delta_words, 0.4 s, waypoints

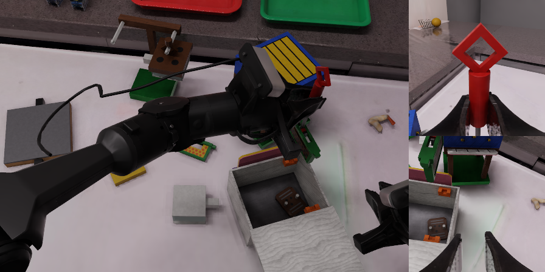R 253 549 232, -24 60 76, 92 -12 38, 19. L 156 470 342, 94 15 32, 32 0 -95, 14. Camera 752, 0 86 51, 100 0 0

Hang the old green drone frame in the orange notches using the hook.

R left 5 down 12 near 34 tipnear 3 ccw 3 tipleft 6 open 1 L right 15 down 38 near 34 cw 4 tipright 1 close 14
